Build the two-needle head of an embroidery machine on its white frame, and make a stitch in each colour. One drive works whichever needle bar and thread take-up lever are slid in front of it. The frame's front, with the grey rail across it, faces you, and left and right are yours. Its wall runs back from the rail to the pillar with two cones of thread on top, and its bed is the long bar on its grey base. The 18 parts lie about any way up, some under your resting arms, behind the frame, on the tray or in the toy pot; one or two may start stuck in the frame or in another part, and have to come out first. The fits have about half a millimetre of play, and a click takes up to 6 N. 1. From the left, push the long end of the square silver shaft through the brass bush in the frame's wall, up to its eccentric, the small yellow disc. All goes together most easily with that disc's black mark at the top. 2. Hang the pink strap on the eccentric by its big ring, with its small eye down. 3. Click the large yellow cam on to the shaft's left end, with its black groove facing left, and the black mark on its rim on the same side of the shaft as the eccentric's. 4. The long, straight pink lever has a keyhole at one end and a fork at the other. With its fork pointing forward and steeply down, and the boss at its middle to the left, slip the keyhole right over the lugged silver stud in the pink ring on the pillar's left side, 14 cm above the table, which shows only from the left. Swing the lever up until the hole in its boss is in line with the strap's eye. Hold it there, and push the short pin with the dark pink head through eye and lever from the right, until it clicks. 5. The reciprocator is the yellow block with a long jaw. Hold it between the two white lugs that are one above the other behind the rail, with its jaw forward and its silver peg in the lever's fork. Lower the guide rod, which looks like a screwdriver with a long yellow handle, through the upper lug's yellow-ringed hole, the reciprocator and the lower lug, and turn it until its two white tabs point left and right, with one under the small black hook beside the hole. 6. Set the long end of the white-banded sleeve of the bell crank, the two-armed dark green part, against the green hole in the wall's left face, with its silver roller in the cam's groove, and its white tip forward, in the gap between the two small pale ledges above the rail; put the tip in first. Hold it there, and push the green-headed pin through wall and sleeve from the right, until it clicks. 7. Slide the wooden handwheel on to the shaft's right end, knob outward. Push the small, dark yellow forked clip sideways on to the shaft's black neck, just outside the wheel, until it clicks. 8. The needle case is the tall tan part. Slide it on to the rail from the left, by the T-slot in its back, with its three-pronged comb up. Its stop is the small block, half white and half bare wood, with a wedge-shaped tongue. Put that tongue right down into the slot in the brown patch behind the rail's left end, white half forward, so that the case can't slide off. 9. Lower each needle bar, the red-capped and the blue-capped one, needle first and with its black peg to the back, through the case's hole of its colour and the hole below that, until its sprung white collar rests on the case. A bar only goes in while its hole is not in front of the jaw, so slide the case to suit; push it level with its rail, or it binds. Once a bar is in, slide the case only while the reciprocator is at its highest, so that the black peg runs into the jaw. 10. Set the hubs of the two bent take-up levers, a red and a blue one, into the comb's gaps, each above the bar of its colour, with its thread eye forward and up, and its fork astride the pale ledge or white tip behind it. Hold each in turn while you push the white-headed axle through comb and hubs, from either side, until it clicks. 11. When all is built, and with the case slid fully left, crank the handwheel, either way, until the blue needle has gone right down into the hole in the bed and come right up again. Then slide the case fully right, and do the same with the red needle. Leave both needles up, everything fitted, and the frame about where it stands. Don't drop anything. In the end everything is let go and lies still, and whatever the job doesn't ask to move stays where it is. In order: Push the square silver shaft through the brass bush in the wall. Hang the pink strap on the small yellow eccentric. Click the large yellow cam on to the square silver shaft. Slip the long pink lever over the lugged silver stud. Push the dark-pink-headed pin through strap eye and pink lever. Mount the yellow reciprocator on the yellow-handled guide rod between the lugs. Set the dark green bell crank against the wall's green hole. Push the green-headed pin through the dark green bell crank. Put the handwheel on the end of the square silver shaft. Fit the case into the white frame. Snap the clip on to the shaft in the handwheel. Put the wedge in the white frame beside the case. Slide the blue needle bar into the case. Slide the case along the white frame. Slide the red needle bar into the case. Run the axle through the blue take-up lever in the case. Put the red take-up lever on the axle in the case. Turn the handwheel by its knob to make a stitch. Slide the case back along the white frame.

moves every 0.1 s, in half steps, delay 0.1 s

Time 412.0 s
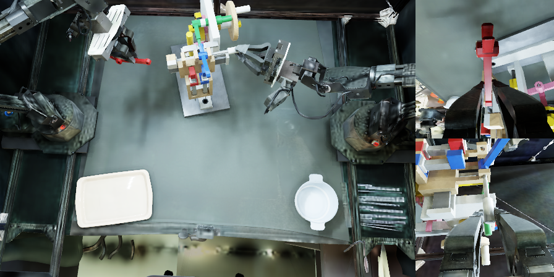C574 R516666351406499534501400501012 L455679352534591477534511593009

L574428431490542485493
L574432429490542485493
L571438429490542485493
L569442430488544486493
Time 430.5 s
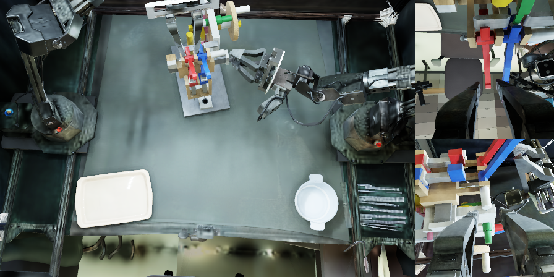C574 R512666347407498536503400501026 L489654341511573433599501517020

R504502498 L501500506
hold
hold
hold
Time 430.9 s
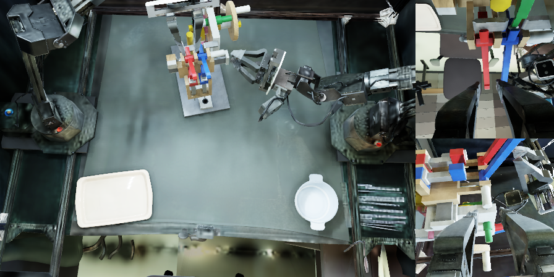C574 R513666347407498536503400501026 L489654342511573433598501518020

hold
R526478523507502510500 L474476489500500491500
R549454546516504521500 L447452476497498481500
R557442565520506525505 L454444456498498471500
R553444567522504525505 L477456444497496468500
R540454554521502518500 L498472440497498472500
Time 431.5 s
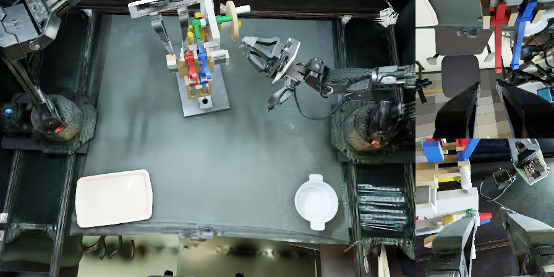C574 R521658355408482536516402492030 L483646337523570433597488521020

R537460557522496516500 L508478430498498470494
R536464560523490513500 L513478418496498466494
R532474556518492509500 L514482432497498472500
R525496557512486498505 L515484431496496471500
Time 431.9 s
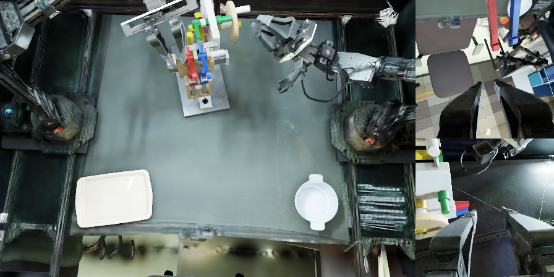C574 R528651364409470530525405482031 L485642326537564432593471524015

R519510558509476491505 L522486425496492466500
R516510552507484492500 L516490440496494475500
R518526551501484486500 L515492438495492473500
R516538543494476480500 L519492433495488469500
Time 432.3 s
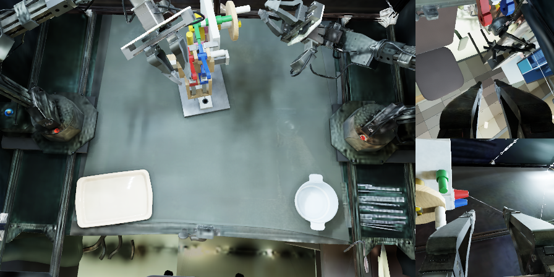C574 R530654370405475516523404482035 L488640317551555433585457530015

R521552557487478475500 L523494429495482464495
R523558556483482473500 L520498426493480465495
R513560545482484471500 L517506441494474467500
R505558540481484472500 L516514453494470472500
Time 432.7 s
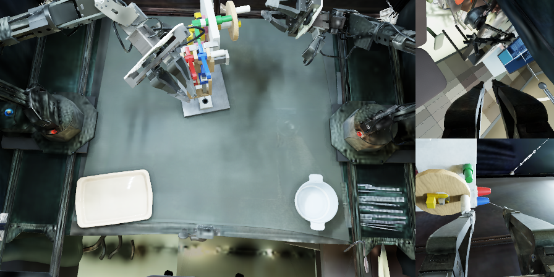C574 R533664378400492504508400494035 L492638306570539440569441542009

R502538530488492481500 L510526468496466475500
R502516521496498493500 L507536478498466479500
R501502515 L499548494500464482500
R503498514 L496556505501462486500
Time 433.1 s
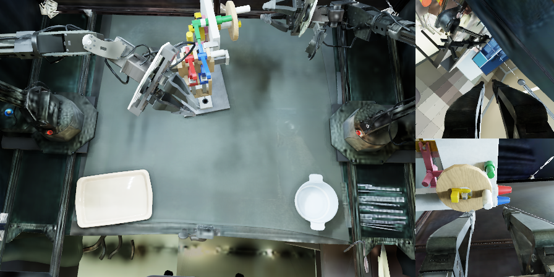C574 R533669380400500499500400499035 L494642302586526456549434557009

R502498517 L491566518506458490492
R503496514 L485574524510458493492
R502498512 L479578534513460495500
R502498508 L476578540514462497500
